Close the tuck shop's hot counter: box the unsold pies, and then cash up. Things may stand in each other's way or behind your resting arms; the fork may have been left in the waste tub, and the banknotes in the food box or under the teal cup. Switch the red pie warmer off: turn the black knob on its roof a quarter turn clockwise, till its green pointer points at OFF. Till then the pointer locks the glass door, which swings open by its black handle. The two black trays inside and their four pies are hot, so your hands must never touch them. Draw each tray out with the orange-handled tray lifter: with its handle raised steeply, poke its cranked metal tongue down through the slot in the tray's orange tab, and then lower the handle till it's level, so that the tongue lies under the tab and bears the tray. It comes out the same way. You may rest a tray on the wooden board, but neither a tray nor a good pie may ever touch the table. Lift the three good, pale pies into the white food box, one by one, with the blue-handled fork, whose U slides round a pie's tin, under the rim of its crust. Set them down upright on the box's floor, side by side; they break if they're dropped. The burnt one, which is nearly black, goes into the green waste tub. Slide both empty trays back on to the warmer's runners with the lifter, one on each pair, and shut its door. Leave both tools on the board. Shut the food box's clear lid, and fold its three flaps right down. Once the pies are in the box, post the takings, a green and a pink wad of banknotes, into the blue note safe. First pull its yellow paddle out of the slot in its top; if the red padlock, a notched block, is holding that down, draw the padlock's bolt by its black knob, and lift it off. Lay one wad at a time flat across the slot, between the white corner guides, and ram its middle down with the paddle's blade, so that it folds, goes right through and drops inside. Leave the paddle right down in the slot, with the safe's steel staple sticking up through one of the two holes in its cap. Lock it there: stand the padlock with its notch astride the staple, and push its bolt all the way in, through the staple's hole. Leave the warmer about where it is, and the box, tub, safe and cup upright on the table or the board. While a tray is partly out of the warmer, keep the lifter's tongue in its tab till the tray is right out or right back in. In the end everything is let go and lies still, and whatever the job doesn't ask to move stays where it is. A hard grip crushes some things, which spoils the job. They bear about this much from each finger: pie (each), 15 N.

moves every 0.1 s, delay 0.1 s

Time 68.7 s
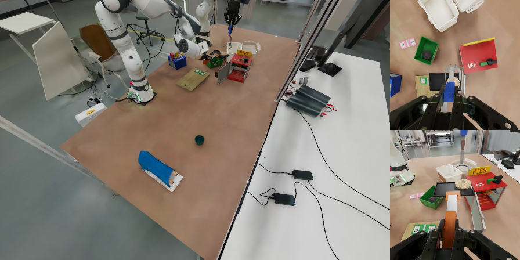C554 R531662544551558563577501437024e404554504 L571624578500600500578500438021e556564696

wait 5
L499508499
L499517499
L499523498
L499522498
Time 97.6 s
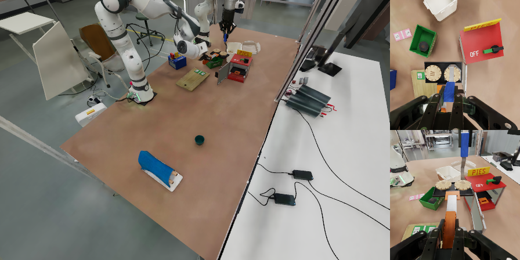C554 R530662544553556564577501436024e404554503 L562631567501600500577499437021e555569686

L499473500
L500473499
L500485499
L500496499
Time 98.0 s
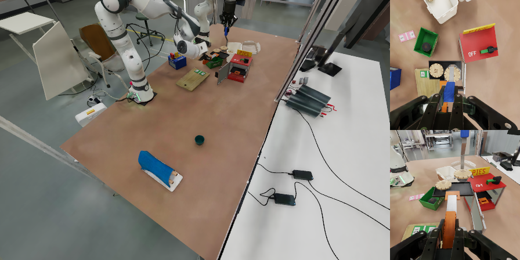C554 R530662544553556564577501436024e404554503 L562621568500600500577500437021e554570685

L500503499
L500501498
hold
hold
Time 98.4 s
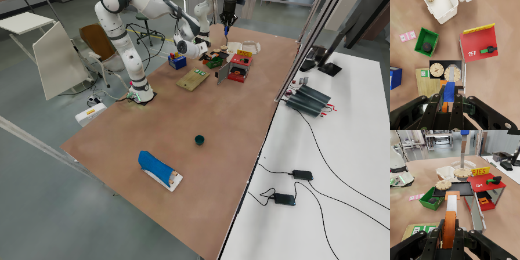C554 R530662544553556564577501436024e404554503 L562622567500600500577500436021e554570685

hold
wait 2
L505503513500504500490
L510505526500508500490
L513506535500509500490
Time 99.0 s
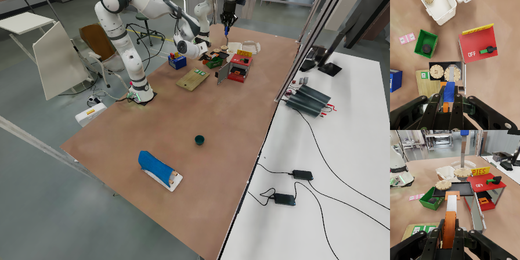C554 R530662544553556564577501436024e404554503 L564623572501600501573500432021e553567689

L511506534499509500490
L509508531500509500490
L511509532500509500490
L511507532500510501490
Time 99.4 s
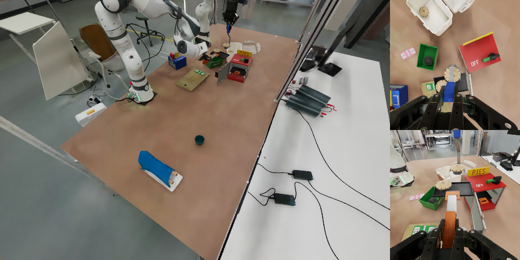C554 R530662544553556564577501436024e404554503 L570625585501600501563500422021e548560702

L510507532499510501490
L510507532499509500490
L511508532499509500490
L510508532500509500490
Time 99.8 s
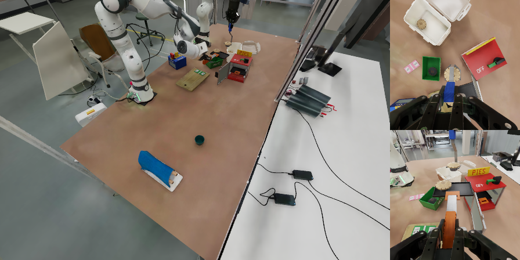C554 R530662544553556564577501436024e404554503 L575627598501600500551499414021e538556711

L511508532500509501490
L511508531499509501490
L511507532499509500490
L511508532499509500490
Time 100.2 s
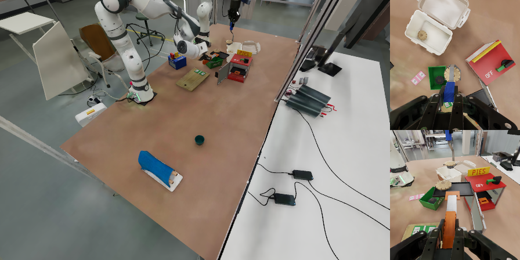C554 R530662544553556564577501436024e404554503 L581630610501600500538500408021e528554717

L511508532500509500490
L512508531499509501490
L511508531499509500490
L510507532499510500490
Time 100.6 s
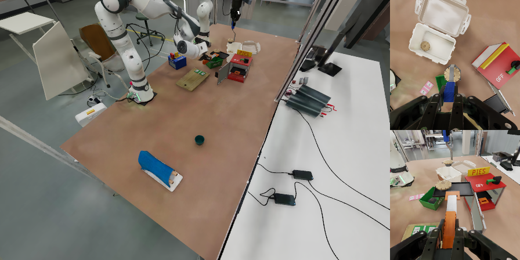C554 R530662544553556564577501436024e404554503 L586632623501600500525500403021e520554722

L510508532500510500490
L511508531500509501490
L512508531499509500490
L511507531499509500490
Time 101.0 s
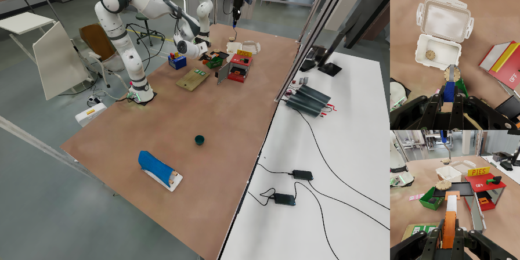C554 R530662544553556564577501436024e404554503 L592635636501600500510500401021e515555727

L510507532499509500490
L510508531500509501490
L511508531500509500490
L511512530500508499490
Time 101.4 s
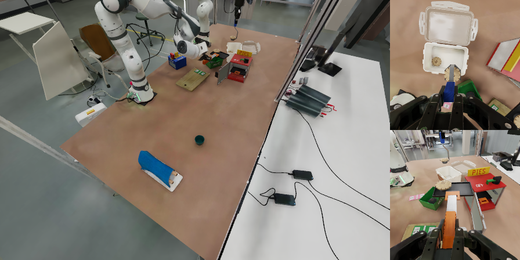C554 R530662544553556564577501436024e404554503 L597638648500600500496500400021e511556731

L510517528499508499490
L506525518499505500490
L503525509
L500522502500501500490
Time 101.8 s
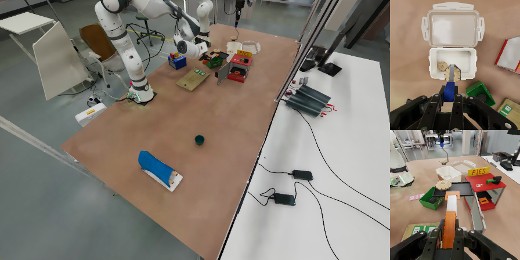C554 R530662544553556564577501436024e404554503 L600646656500600499489499401021e509556733

L501512501
L501510501
L500510501
L500513501
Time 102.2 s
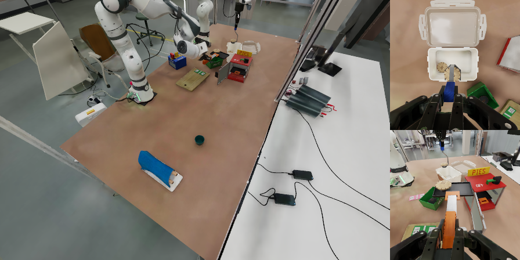C554 R530662544553556564577501436024e404554503 L600650656500600499488499401021e510556733

L500511500
L500508499
L500508500
L500509500
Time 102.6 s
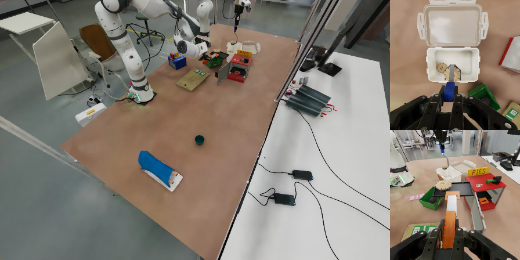C554 R530662544553556564577501436024e404554503 L600653656501600499488499401021e511556732

L499509500
L499506500
L499503500
hold
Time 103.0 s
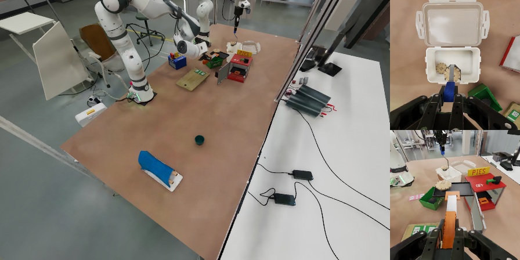C554 R530662544553556564577501436024e404554503 L600656656501600499488499401021e512555732

hold
L499514500
L500528500
L500539499
L501538499
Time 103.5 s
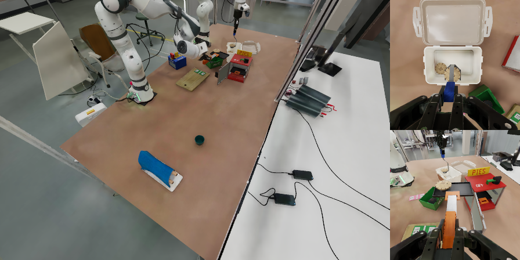C554 R530662544553556564577501436024e404554503 L600665656500600499488499401021e515555730

L501532500
L501533500
L501535500
L500530500
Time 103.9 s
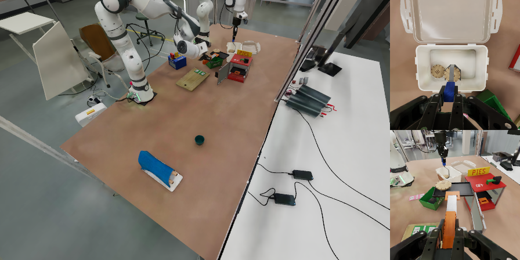C554 R530662544553556564577501436024e404554503 L599679656500600499488499401021e521554727

L501522501
L501515500
L501515501
L501516501
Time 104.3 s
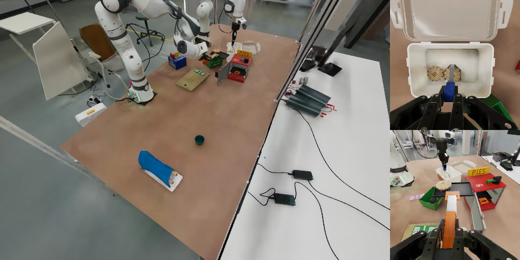C554 R530662544553556564577501436024e404554503 L599686656500600499488499401021e526553724

L502509501
L501503501
L512499500
L523499499
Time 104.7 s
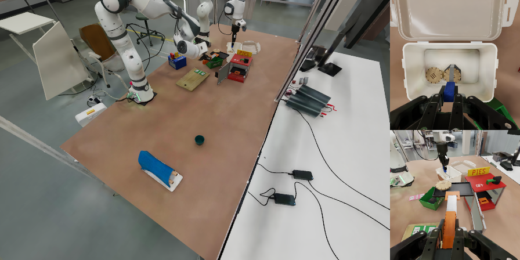C554 R530662544553556564577501436024e404554503 L601689656501600499488499401021e531553722

L531501498
L529502498
L516501499
L504499500
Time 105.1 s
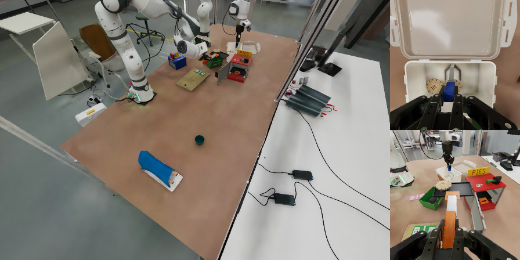C554 R530662544553556564577501436024e404554503 L612689654500600499488499401021e537554719

L498500501
L499500502
L500487502
L500474502
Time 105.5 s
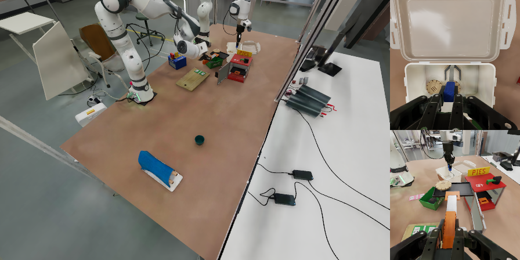C554 R530662544553556564577501436024e404554503 L611688655501600499488499401021e536554720

L499454501
L498447500
L498443500
L499443501
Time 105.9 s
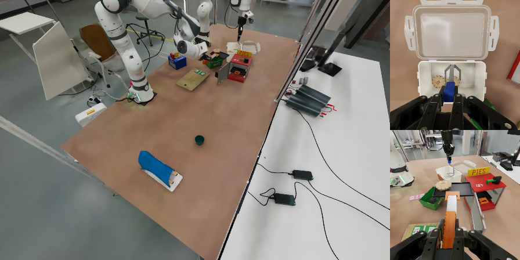C554 R530662544553556564577501436024e404554503 L611667655501600499488499401021e526553725

L498443500
L497443499
L486455484500493501490
L476467471500487501490
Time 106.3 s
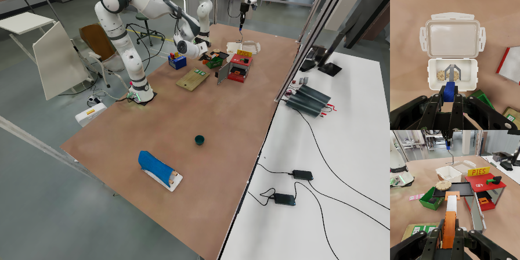C554 R530662544553556564577501436024e404554503 L610644653501600499492499400021e518554728

L472484465501487500490
L477490470501488500490
L481494475500488501490
L480493473500488501490
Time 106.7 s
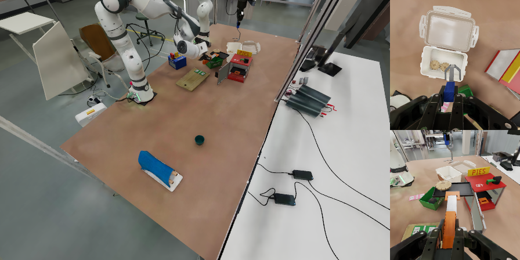C554 R530662544553556564577501436024e404554503 L599639640501600499511499401021e516554727

L478492472500489500490
L478492472500489500490
L479493473500488501490
L480492472500488501490
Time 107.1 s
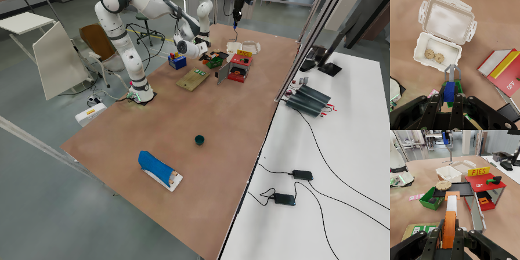C554 R530662544553556564577501436024e404554503 L590636629501600499528499404021e517554724

L480492472500489500490
L479492473500489500490
L480493474501488500490
L481492473501489501490
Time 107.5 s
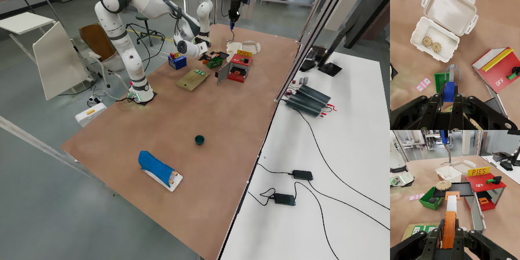C554 R530662544553556564577501436024e404554503 L581633618501600499544499410021e520554721

L481492472501489500490
L481492473500488500490
L480492473500489500490
L480492473501489500490
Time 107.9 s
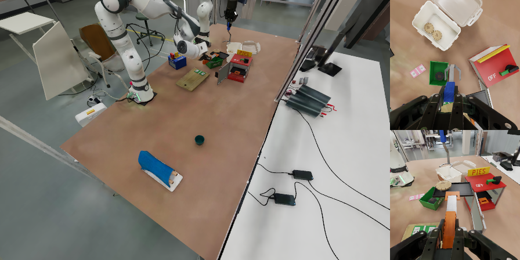C554 R530662544553556564577501436024e404554503 L571629607501600499558499418021e525554717

L481492473501488500490
L482493475501489500490
L489495485500494500490
L492496488501495500490
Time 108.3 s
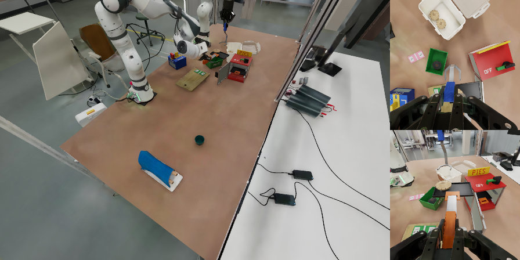C554 R530662544553556564577501436024e404554503 L564627598501600500569499427021e531555713

L492496488500494500490
L490496486500495500490
L493497490500496500490
L495498493501496499490
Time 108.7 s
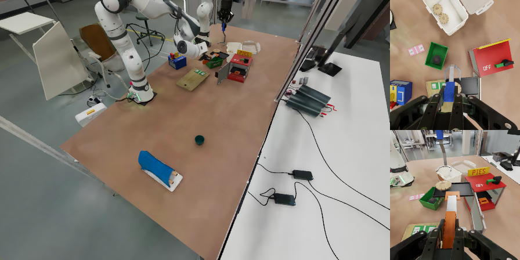C554 R530662544553556564577501436024e404554503 L561625593501600499574499433021e535555710

L495498493501497500490
L496498493501498500490
L497498494500498500490
L496499494500497500490
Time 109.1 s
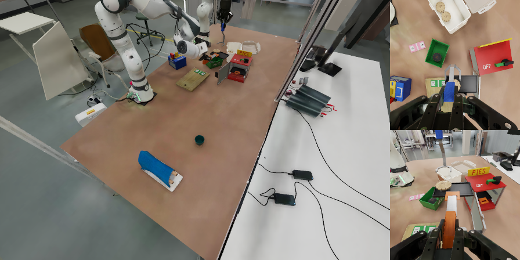C554 R530662544553556564577501436024e404554503 L559625591501600500576500435021e538556709

L496499495
L499499497
hold
hold
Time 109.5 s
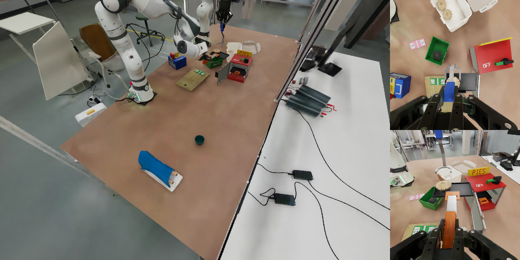C554 R530662544553556564577501436024e404554503 L558624589500600500577500437021e539556708

hold
L500508500
L499517500
L499523499
L499523499
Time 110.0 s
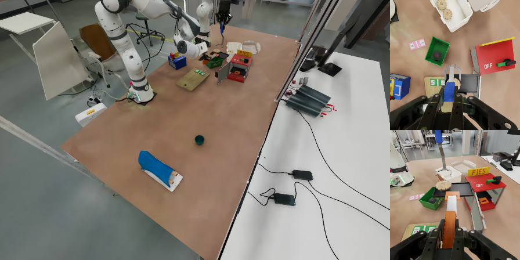C554 R530662544553556564577501436024e404554503 L557630590500600500577500437021e539556708

L500518499
L500516498
L500508498
L500503499
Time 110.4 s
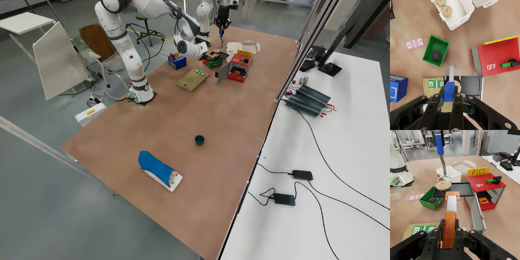C554 R530662544553556564577501436024e404554503 L557636589500600500577500437021e540556707

L495499493
L490500486
L486501481
L488501482
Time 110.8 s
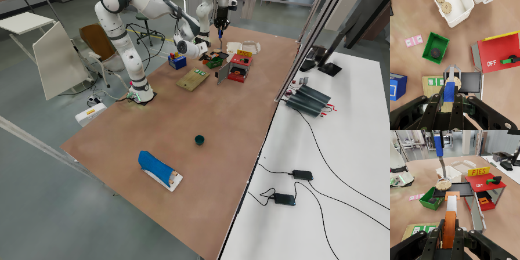C554 R530662544553556564577501436024e404554503 L553636585500600500577500437021e543558704

L489500483
L487499483
L493500490
L500500497
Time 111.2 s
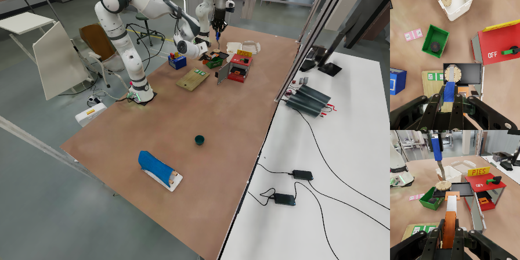C554 R530662544553556564577501436024e404554503 L548636579500600500577500437021e547560699

L503500501
hold
L499495501
L500489501
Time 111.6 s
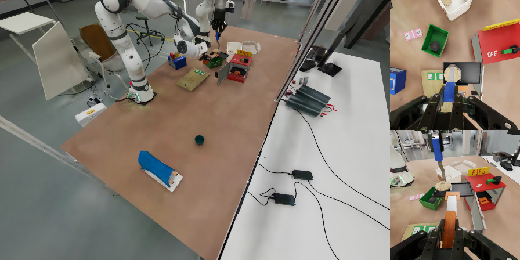C554 R530662544553556564577501436024e404554503 L549636579501600500578499437021e548561699

L500480500
L500475500
L500472500
L500472500
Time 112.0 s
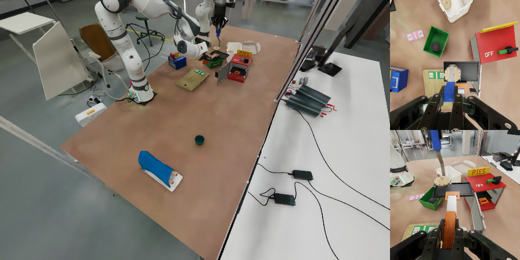C554 R530662544553556564577501436024e404554503 L549626579501600500578499437021e547560699

L499484500
L499496500
L500504499
L500502498
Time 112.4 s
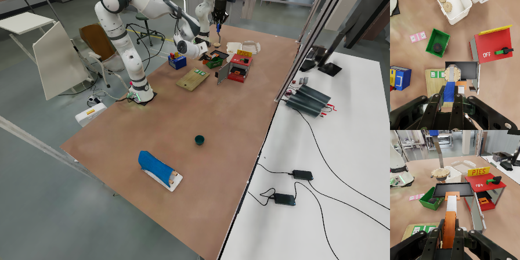C554 R530662544553556564577501436024e404554503 L549622579501600500578500437021e547561698

hold
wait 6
R510500489500499500490 L509503511500505500490
R519499478501498500490 L517506523500510500490
R526498471501497500490 L523508532500511499490
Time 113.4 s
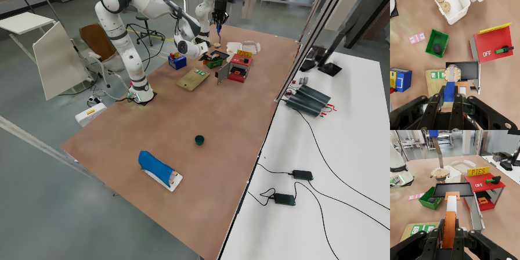C554 R533661540552556564577501436024e407554503 L552623583500600500573500431021e545559701

R524499473501496500490 L520508531500512499490
R522499477500496500490 L518509528500512500490
R523499476500496500490 L521509528499512500490
R524499474500496500490 L521509529499512500490
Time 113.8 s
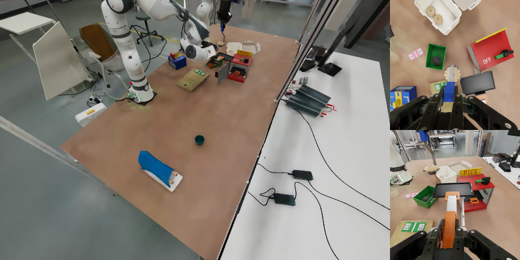C554 R542661528549556567580501440024e416556504 L561626594500600500559500419021e535555711

R524499475501496500490 L518509529500512499490
R524499474501496500490 L519509529500512500490
R523499474501496500490 L521509528500512500490
R523498474500496499490 L521509529500512500490
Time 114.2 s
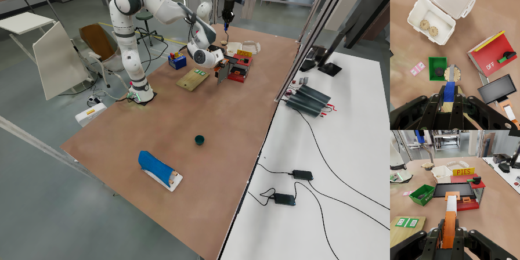C554 R551661517545555570583501445024e427560505 L570629606501600500543500410021e526554717

R523498475500496499490 L519509529500512500490
R524499475500496500490 L519509529500512500490
R524498475501496500490 L521509529500512500490
R524502475501496500490 L519509528500512500490
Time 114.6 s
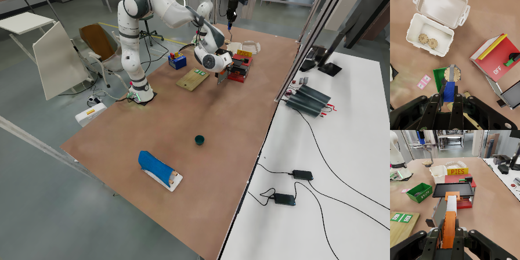C554 R561660506542555572586501449024e438566504 L578632617501600500526500403021e520554721

R522506475501496500490 L519509528499512500490
R517519481500497500490 L520509529499512500490
R512527488 L519509529500512499490
R506532499 L519509529500512500490
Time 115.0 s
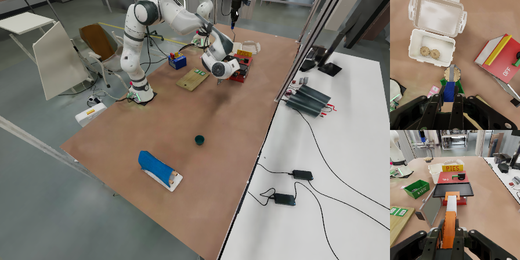C554 R566666498539555574588501452024e448573501 L586635627500600499511499401021e517554724

R503532502 L520509529500512499490
R500532503 L520513528500511499490
R499533503 L518517526501511499490
R504522512 L511524517501507500490
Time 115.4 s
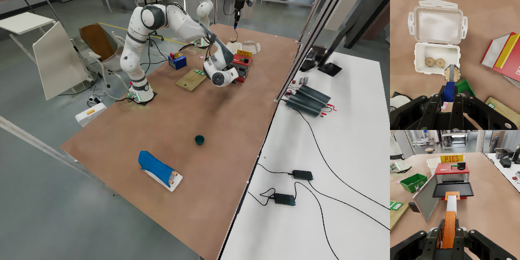C554 R566681499539555574588501453024e454579502 L595640638500600499491499400021e516555727

R509511517 L506524509
R511502519 L502523503500502499490
R506501509 L501513502
R502502501 L501510503
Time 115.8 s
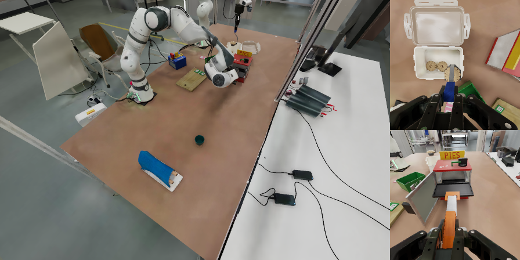C554 R569685505539555574588501453024e456581503 L597649641500600499488499401021e517554727

R501500498 L500510502
L500512502
R501499501 L501511501
L501508500
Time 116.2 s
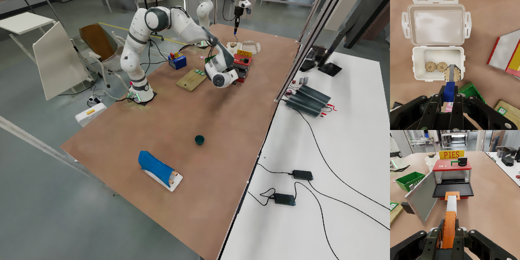C554 R569685505539555574588501452024e456581503 L597652641501600499488499401021e517554727

L501509501
L500509501
L500509501
L500505501
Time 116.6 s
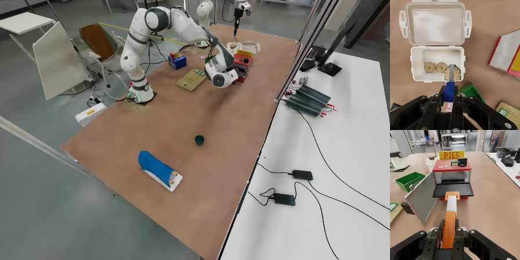C554 R569685505539555574588501452024e456581503 L597655641500600499488499401021e518554726

L501503501
hold
hold
hold
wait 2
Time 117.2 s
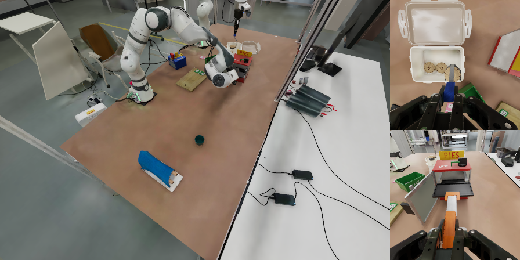C554 R569685505539555574588501452024e456581503 L597655641501600499488499401021e518554726

hold
hold
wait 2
R504500507 L500512499
R507500513501499500490 L500523498
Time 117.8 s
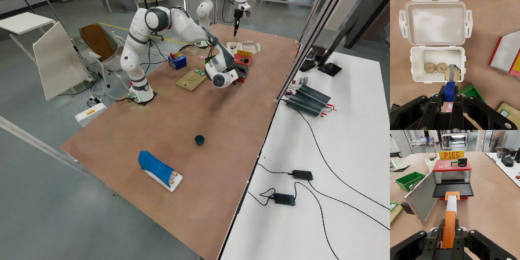C554 R570684505540554574588501453024e456582504 L597656641501600499488499401021e519554725

R510501520 L500534498
R511502521 L501533499
R512501522 L500532500
R512500525 L500533500
